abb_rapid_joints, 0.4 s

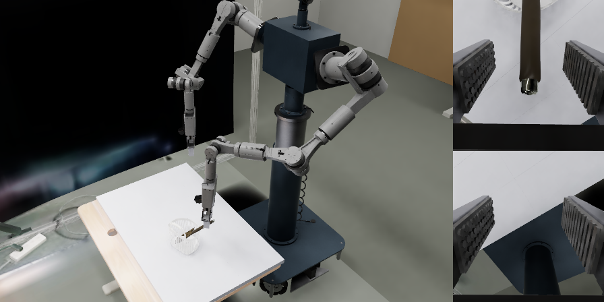R joints -62 91 72 -101 26 115 75, 420 -184 240, 1 0 -100, -51 -86 0, 51. L joints 32 93 -35 -55 -52 77 -18, 544 174 157, 5 -3 -100, -64 -77 -1, 52. Torso joints 167. Base. Camera 1135 1255 1327, -44 -70 -56, -85 53 0
T_ROB_R: MoveAbsJ [-62.3,91.3,72.2,-100.7,25.6,114.7,74.6], vmax, fine, tool0;
T_ROB_R: g_MoveTo 50.9;
T_ROB_L: MoveAbsJ [31.9,92.8,-35.2,-55.0,-51.7,77.3,-18.2], vmax, fine, tool0;
T_ROB_L: g_MoveTo 51.9;
Set_torso [166.9];
Set_base [0.0,0.0,0.0];

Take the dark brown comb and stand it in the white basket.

T_ROB_R: g_MoveTo 52.3;
T_ROB_L: MoveAbsJ [31.8,92.7,-35.1,-55.5,-51.7,78.2,-18.4], vmax, fine, tool0;
T_ROB_L: g_MoveTo 56.1;
